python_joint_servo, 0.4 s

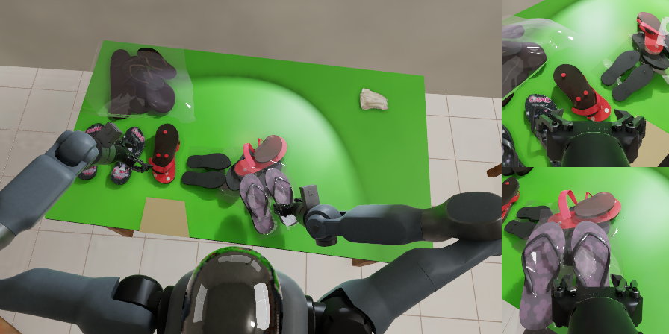R joints -128 -39 61 134 123 2 37, 350 -125 88, 39 28 -88, 33 -93 -15, 73. L joints -85 -12 131 -103 -67 40 29, 458 362 158, 31 -28 -91, -67 -74 0, 98. Camera 45 -17 1257, 34 1 -94, 7 -100 1
right.servo_j([-2.234, -0.673, 1.062, 2.333, 2.143, 0.030, 0.638])
right.gripper.move(0.073)
left.servo_j([-1.486, -0.204, 2.293, -1.804, -1.171, 0.705, 0.512])
left.gripper.move(0.098)

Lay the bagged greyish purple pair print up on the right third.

right.servo_j([-1.751, -0.070, 0.791, 2.415, 1.974, -0.474, 0.655])
right.gripper.move(0.032)
